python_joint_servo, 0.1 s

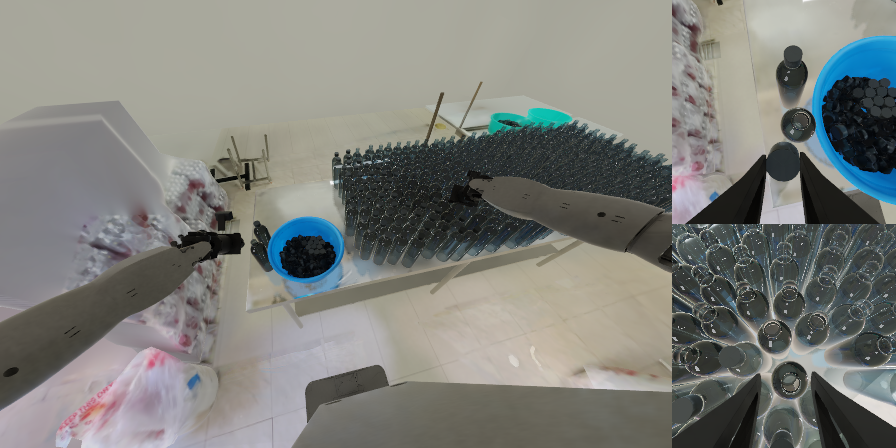R joints -66 -72 87 83 -122 -16 -46, 660 -593 279, 51 -36 -78, -58 -81 -1, 44. L joints 54 70 -75 -107 99 32 -33, 611 324 288, 59 -9 -80, -17 -99 -1, 27. Torso joints -41. Base. Head -11 50. Camera 168 46 853, 62 -12 -77, -20 -98 -1
right.servo_j([-1.148, -1.253, 1.517, 1.454, -2.124, -0.271, -0.797])
right.gripper.move(0.044)
left.servo_j([0.950, 1.222, -1.317, -1.874, 1.720, 0.564, -0.577])
left.gripper.move(0.027)
torso.move(-0.041)
base.move(0.000, 0.000, 0.000)
head.move(-0.197, 0.881)

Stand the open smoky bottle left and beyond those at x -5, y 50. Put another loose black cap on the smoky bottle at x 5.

right.gripper.move(0.045)
left.servo_j([0.949, 1.210, -1.321, -1.857, 1.713, 0.562, -0.570])
left.gripper.move(0.015)
base.move(0.000, 0.000, -0.001)
